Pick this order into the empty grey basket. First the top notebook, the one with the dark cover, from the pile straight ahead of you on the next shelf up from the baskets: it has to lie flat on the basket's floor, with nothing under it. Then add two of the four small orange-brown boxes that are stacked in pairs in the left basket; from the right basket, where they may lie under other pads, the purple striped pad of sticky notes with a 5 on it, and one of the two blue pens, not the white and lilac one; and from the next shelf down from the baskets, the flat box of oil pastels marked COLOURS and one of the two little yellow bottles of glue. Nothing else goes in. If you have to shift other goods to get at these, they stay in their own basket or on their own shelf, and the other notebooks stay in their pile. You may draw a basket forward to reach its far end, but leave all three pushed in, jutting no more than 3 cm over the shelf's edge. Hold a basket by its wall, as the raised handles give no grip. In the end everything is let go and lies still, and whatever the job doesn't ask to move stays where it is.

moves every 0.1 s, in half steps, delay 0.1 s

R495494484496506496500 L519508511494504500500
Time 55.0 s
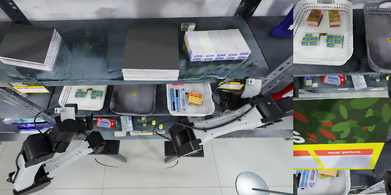C563 R589641329500555583600503499098 L422661311500554584600499500098

R488488467494512492500 L539516520490506500500
R482480451489518485500 L561528527484508503500
R481468443489522477500 L574532530482508503500
R486466451489520477500 L563530523484508503500
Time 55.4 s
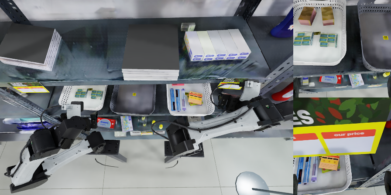C563 R586641324505559581600502492098 L428663314503558581600500496098

R484464457489520479500 L567532515486508501495
R482464459489524483500 L573534510488506501495
R478460459489528483500 L581536510488502501500
R485468471491520484500 L549522512496490496500
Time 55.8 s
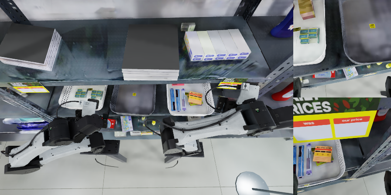C563 R584637318518562577598494482098 L439668316510566575599502485094

R481464485496522494500 L544518508500490494495
R478456493500524504500 L554524501500496498495
R472448495504530510500 L572534498498500502500
R478460495504526508500 L548526502
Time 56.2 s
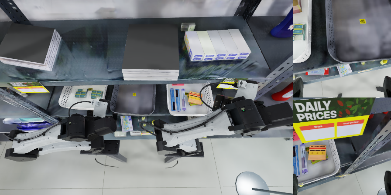C563 R580630315530563572595487472098 L451673316510570571599502484089

R478462501507524516500 L546526496502496500494
R478454509509522520500 L554530491504498500494
R479448515513522525500 L568540489502500502500
R490466508509522524500 L544528494
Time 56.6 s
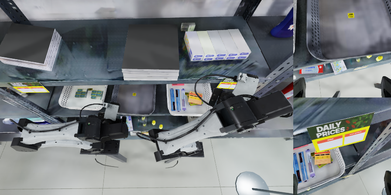C563 R576623316532561572593492465098 L461678314511571569598503482084

R493472510509522528500 L540530492504496500495
R491470516509522530500 L547538488506498498495
R487462521514522531500 L557550483506500500500
R495472510509522526500 L536534490506498502500
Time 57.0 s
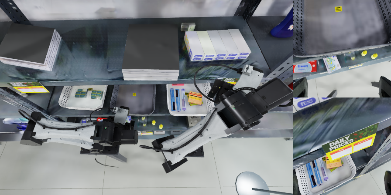C563 R573618319529562573592503461098 L469683312511572569598503481079

R496478508509524526500 L534536492506498500495
R493482512507522528500 L542542492508500496495
R489482517508524532500 L547556488508502500500
R496484508507522524500 L528540495508500504500
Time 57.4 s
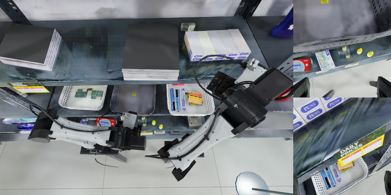C563 R570614323524562575588519456098 L479693309512572569598504479075

R496490504505524524500 L526542499508500502494
R488492505505524524500 L534550498510502498494
R482492509505524528500 L536566498510504502500
R494492502505524522500 L518546501510502505500
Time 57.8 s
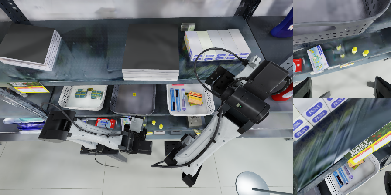C563 R568614325520564574583529452098 L485700307513571569598503479069

R494494500505526522500 L514548503510504504495
R488494501505526524500 L520558503512504499495
R480494503505526528500 L520574505512506503500
R492492498505524520500 L504550506510504507500
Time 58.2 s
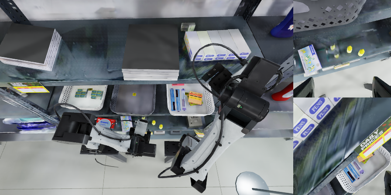C563 R563615326516566573574542447098 L491712306516570570597501477065

R488492499505524522500 L500550508510506507500
R478492501505522526500 L506560508510508502500
R472492501507522530500 L500572510512508505500
R466488502508524534500 L491576512513508511500
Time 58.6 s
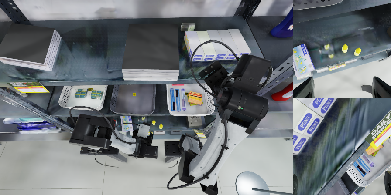C563 R559615327511567573565551444098 L495722306519568570597499475065

R460484502508524538500 L493576516510508509500
R466482500510524534500 L491564516510506509500
R466474500510522536500 L487566521510506509500
R458468500510518538500 L489572525508506508500
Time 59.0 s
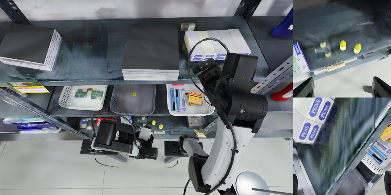C563 R550614328501567574553562443098 L497735306523567571596498471065

R462466500510516534500 L483566525508504510500
R460468498508512534500 L481568527509506514500
R458468498506508532500 L493572528506506510500
R452468498506504532500 L495578530507506512500
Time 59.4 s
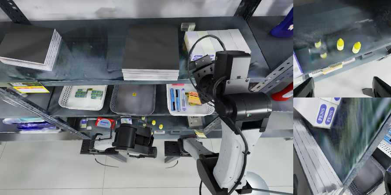C563 R540610328489563577542573446098 L497747309526566571595497468065

R452478492501500530500 L509578530502506510500
R453486488497496528500 L522578531500506508500
R451488486497494526500 L528578533500506508500
R469488489499498518500 L515554521500506510500
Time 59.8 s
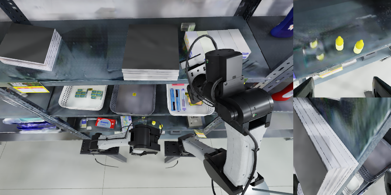C563 R530608327474562574535578448098 L500760314526565571594498467065

R470494499501498516500 L517550523500506510500
R468498508503498514500 L529554529500506506500
R458508508501492512500 L538568536498504506500
R476508503498498508500 L521550525498504508500
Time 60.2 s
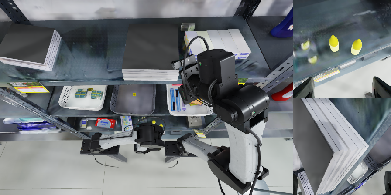C563 R523608326464560571532580449098 L506769317527566570594499465065

R482506505500500508500 L525548525498506506500
R482504509502500508500 L529554529498506506500
R481506511502498506500 L532564532498504506500
R488502507 L517546523498504506500
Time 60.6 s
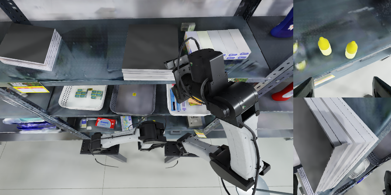C563 R518610328460560569532580449098 L513777322528567569593499463065

R496498500 L513540519498504508500
R500496498 L511538519498504508500
R502496498 L513538521498502506500
R502494500 L507534520498502506500
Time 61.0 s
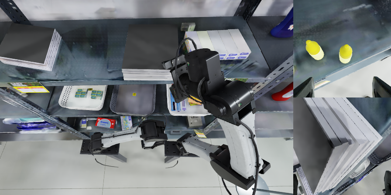C563 R516611329459560568532580449098 L518782325529568567592499462065

R502494498504502504500 L503530514498502506500
R502494498504502504500 L499526512
R504494498 L497526512
R504492498 L497526514
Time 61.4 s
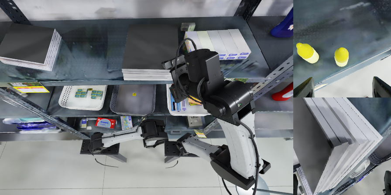C563 R516611329459560569532580449098 L520785326529569566592499461065

R504492500 L497526514
R504492500 L497524512
R502492498 L495522510
R502492498 L490518508
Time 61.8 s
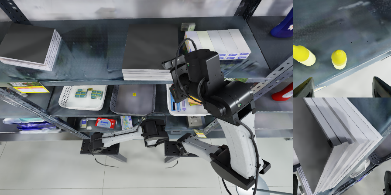C563 R516611329458560568532580449098 L522787328529569566592499460065

R504492500 L486516509
R504492500 L486514507
R504492500 L486514507
R504492500 L488512507
R504492500 L486512507
R504492500 L486512507
R504494500 L486512507
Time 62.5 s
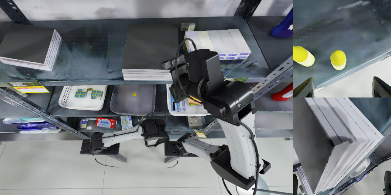C563 R516611329458559569531580450098 L522788328529569566592500460065

R504496500 L488512507
R504500500 L486512507
L488510505
L492508504
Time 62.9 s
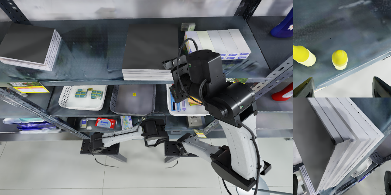C563 R516610328458558569530581450098 L522788328528569566592500460065

L492508504
L492508504
L492508504
L492508504
L492508502
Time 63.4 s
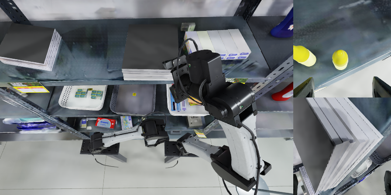C563 R517610328458558570530581450098 L522788328528569566592501461065

L494504502
hold
hold
hold
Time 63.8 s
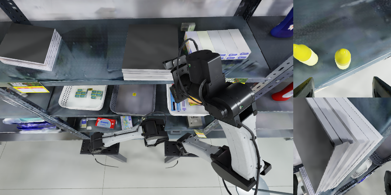C563 R517610328459558570530581450098 L521789328527570566592501461065

R498504506498506500500 L500482502502504496500
R497508512498514498500 L498464502506506492500
R497512520496520498500 L507478518510504494500
R501514526496526498500 L524494533512502493500
R501518530494528498500 L534514542514500491500
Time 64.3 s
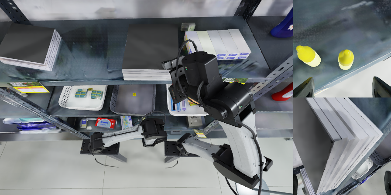C563 R516610328461558571528581449098 L520788330531567567591500459065

R498520532494530496500 L520536539514500497500
R498524532492530494500 L503552530512498503500
R500528532492530494500 L499554528512496503500
R503552522488522491500 L503542526512496499500
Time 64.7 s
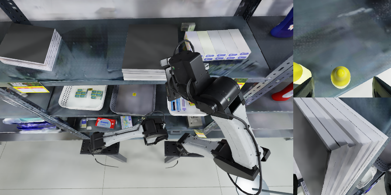C563 R514613333470561574523579443098 L524795335532563571591499459065

R503574512481514485500 L503534522510496500500
R500574502479506483500 L503526518506498500500
R500582496473502477500 L505522516
R502580492471500477500 L503512512
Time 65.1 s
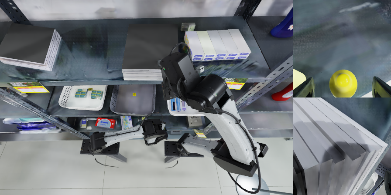C563 R513618335476563574520578440098 L525802338532560573592500460065

R502580492471500475500 L500506506
R507578484471498477500 L500500502502500502460
R511576477473496477500 L502500502502498500460
R516576467475494479500 L500498502502498500460
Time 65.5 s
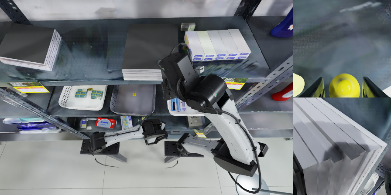C563 R513618335476563574519578441099 L525803339532560573592501460035

R522572455477492479500 L500498502502498500473
R527572445477490479500 L498498500502498500474
R527572439477488481500 L498498500502498500474
R525568439481486483500 L498498500502498500474
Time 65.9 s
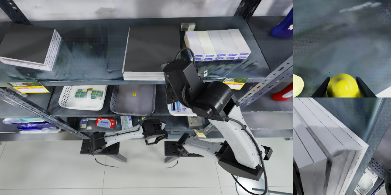C563 R516618331475560576520580443099 L525803339532560573592501460027

R519566443481486483500
R517564445483484481500
R515562445483484481500
R512546453489486487500
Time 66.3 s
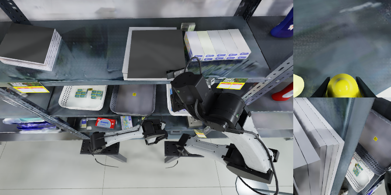C563 R520619324471556577521583448099 L525803339532560574592501460027

R508532464494490492500
R505518482498492498500
R502506494504494502500
R500492502512494507489
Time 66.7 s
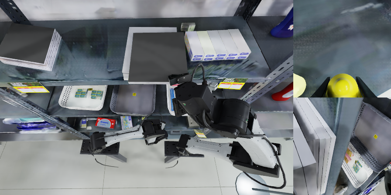C563 R521619320467553578521585451099 L525803340531559574592501461027

R500478506519492511489
R500478508525490511485
R500484506528486505489
R498492504530482501484
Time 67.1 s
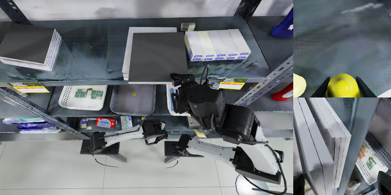C563 R521614322460539583511592462081 L525803340531559574592501461027

R496492504530480501489
R490494500528478499485
R480496495528472497490
R470494497526472499484
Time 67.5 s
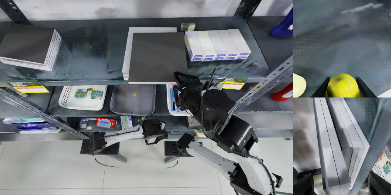C563 R523611325458519588504598480061 L525803340531559574592501461027

R466494502522474499488
R466498498514478497494
R470498499512484497488
R478494501512490499488
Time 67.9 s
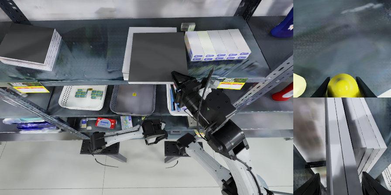C563 R520609326451508587502600492044 L525803340531559574592501461027

R484492505512494499494
R490496506510496500500
R490494506510498500492
R488494507510496502492
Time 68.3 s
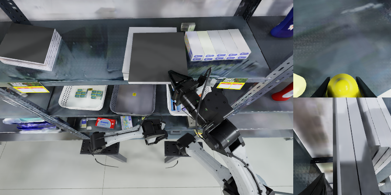C563 R518608328449501586499600498034 L525803340531559574592501461027

R490494506510498500500
R496492502508498500471
R498492498506498498472
R500482494506498500488
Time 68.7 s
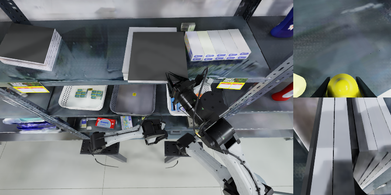C563 R516609329449500586499600500013 L525803340531559574592501461027

R502478492506498502488
R502478494506498502488
R502478494506498502490
R502478494506498502490
R502478492506498502490
R502478492506498502490
R502478494506498502490
R502478494506498502490
R502478494506498502490
R502478492506498502490
R502478492506498502490
R502478494506498502490
R502478494506498502490
R502478492506498502490
R502478492506498502490
R502478494506498502490
R502478494506498502490
R502478492506498502490
R502478492506498502490
R502478494506498502490
R502478494506498502490
R502478492506498502490
R502478492506498502490
R502478494506498502490
R502478494506498502490
R502478492506498502490
R502478492506498502490
R496480494506498502490
R488480495506498502490
R480482497506498502490
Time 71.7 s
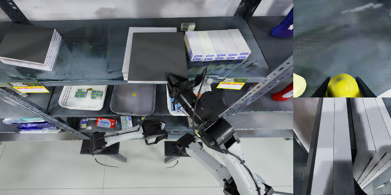C563 R516610329449500586500600500013 L525803340531559574592501461027

R478484499506498502490
R476484501506500502490
R478486503506502502490
R486486503506502502490
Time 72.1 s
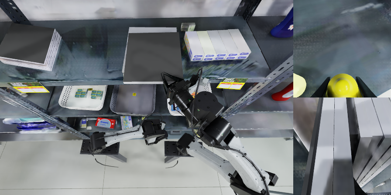C563 R511610329447500585500600500013 L525803340531559574592501461027

R498484502506504502490
R504488502506502502527
R504492502506502502527
R502496500504502500519
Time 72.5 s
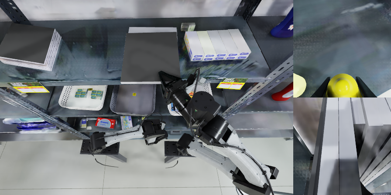C563 R510608329447497585498600502029 L525803340531559574592501461027

R500508500
R496510492
R491510482498500494500
R491510478498500494500
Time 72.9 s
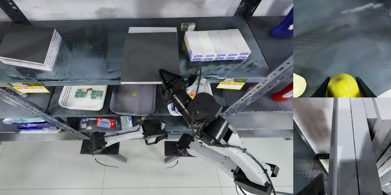C563 R509607328446496584496600503039 L525803340531559574592501461027

R497510480498506492500
R499506480498508492500
R503504480498510492500
R507500484500512494500
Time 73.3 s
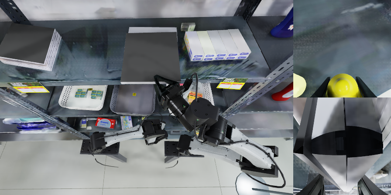C563 R505609322442498581497600501039 L525803340531559574592501461027

R507496484500512494500
R505496486500512494495
R502496490500512494495
R500500496500512494500
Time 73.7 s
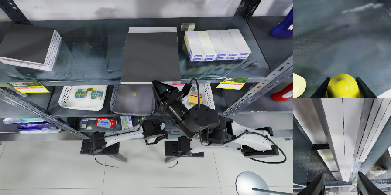C563 R504609317441498581497600500036 L525803340531559574592501461027

R496500502500510494465
R492498504500508496465
R486496505500506496490
R480496503
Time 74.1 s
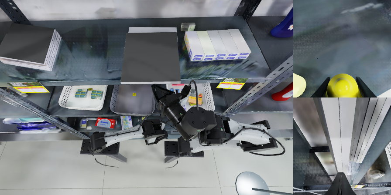C563 R503609317445500583500600500000 L525803340531559574592501461027

R480494503
R488494501
R494494500
R498492502
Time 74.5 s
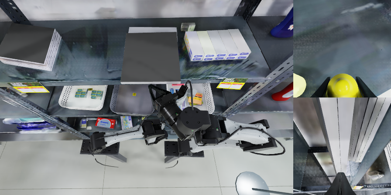C563 R501610317445501584501600500000 L525803340531559574592501461027

R498492502
R496492500
R496492500
R498492502
R496492502
R496492500
R496492500
R496492500
R496492500
R496492502
R498492502
R496492500
R496492500
R496492500
R496492502
R496492502
R496492500
R496492500
R496492500
R496492500
R496492500
R498492502
R496492502
R496492500
R494494502500504500500
R492492508500508500500
R493496514500512498500
R493498520500512498500
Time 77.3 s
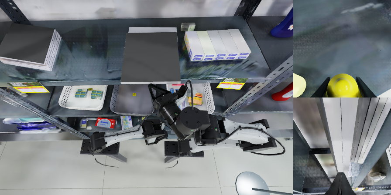C563 R501609318447500585500600500000 L525803340531559574592501461027

R497496528500512498500
R500496532500510498500
R498498534500510498500
R494500534500508496500
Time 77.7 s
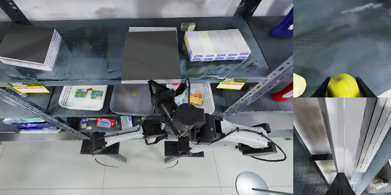C563 R501609321452500588499600500000 L525803340531559574592501461027

R490502537500508494500
R488504539500508494500
R488506539500506494500
R488508539500506492500
